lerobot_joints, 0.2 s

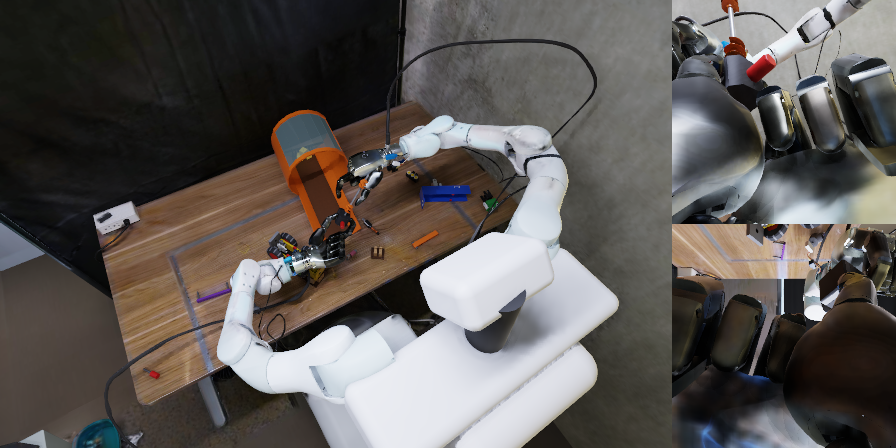R joints 35 -61 -112 -82 2 60 -11, 473 -63 301, -42 70 -58, -62 -69 -38, 47, tips 32 -129 246, 34 -187 246, 32 -137 143, 51 -142 133, 63 -143 118. L joints 19 42 60 -73 -114 71 -42, 428 -16 286, 16 -56 81, -58 -72 -38, 34, tips -43 144 235, -43 188 235, -17 148 143, 1 156 132, 19 160 122. Camera -127 333 1249, 48 -28 -83, -50 -86 0
{"right_j1.pos": 34.5, "right_j2.pos": -61.0, "right_j3.pos": -112.4, "right_j4.pos": -81.6, "right_j5.pos": 1.8, "right_j6.pos": 60.2, "right_j7.pos": -10.5, "right_grip.pos": 50, "right_thumb_x.pos": 31.6, "right_thumb_y.pos": -128.8, "right_thumb_z.pos": 246.0, "right_index_x.pos": 34.5, "right_index_y.pos": -186.7, "right_index_z.pos": 246.0, "right_middle_x.pos": 31.6, "right_middle_y.pos": -137.0, "right_middle_z.pos": 143.4, "right_ring_x.pos": 50.8, "right_ring_y.pos": -142.0, "right_ring_z.pos": 132.8, "right_little_x.pos": 62.5, "right_little_y.pos": -143.5, "right_little_z.pos": 118.2, "left_j1.pos": 18.8, "left_j2.pos": 41.9, "left_j3.pos": 60.0, "left_j4.pos": -73.1, "left_j5.pos": -114.0, "left_j6.pos": 70.6, "left_j7.pos": -42.4, "left_grip.pos": 36, "left_thumb_x.pos": -43.0, "left_thumb_y.pos": 143.7, "left_thumb_z.pos": 235.3, "left_index_x.pos": -43.1, "left_index_y.pos": 187.6, "left_index_z.pos": 235.4, "left_middle_x.pos": -17.1, "left_middle_y.pos": 148.2, "left_middle_z.pos": 143.2, "left_ring_x.pos": 0.6, "left_ring_y.pos": 156.0, "left_ring_z.pos": 132.3, "left_little_x.pos": 18.9, "left_little_y.pos": 160.3, "left_little_z.pos": 121.9}

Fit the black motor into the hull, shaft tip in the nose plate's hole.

{"right_j1.pos": 37.0, "right_j2.pos": -52.2, "right_j3.pos": -119.2, "right_j4.pos": -73.0, "right_j5.pos": 23.2, "right_j6.pos": 59.5, "right_j7.pos": 4.6, "right_grip.pos": 53, "right_thumb_x.pos": 31.7, "right_thumb_y.pos": -129.1, "right_thumb_z.pos": 245.9, "right_index_x.pos": 34.5, "right_index_y.pos": -186.4, "right_index_z.pos": 245.9, "right_middle_x.pos": 31.6, "right_middle_y.pos": -137.1, "right_middle_z.pos": 143.3, "right_ring_x.pos": 50.8, "right_ring_y.pos": -142.0, "right_ring_z.pos": 132.8, "right_little_x.pos": 62.5, "right_little_y.pos": -143.5, "right_little_z.pos": 118.2, "left_j1.pos": 22.5, "left_j2.pos": 50.1, "left_j3.pos": 64.0, "left_j4.pos": -84.1, "left_j5.pos": -127.7, "left_j6.pos": 63.7, "left_j7.pos": -34.0, "left_grip.pos": 0, "left_thumb_x.pos": -43.0, "left_thumb_y.pos": 143.7, "left_thumb_z.pos": 235.3, "left_index_x.pos": -43.1, "left_index_y.pos": 187.6, "left_index_z.pos": 235.4, "left_middle_x.pos": -17.1, "left_middle_y.pos": 148.2, "left_middle_z.pos": 143.2, "left_ring_x.pos": 0.6, "left_ring_y.pos": 156.0, "left_ring_z.pos": 132.3, "left_little_x.pos": 18.9, "left_little_y.pos": 160.4, "left_little_z.pos": 121.8}
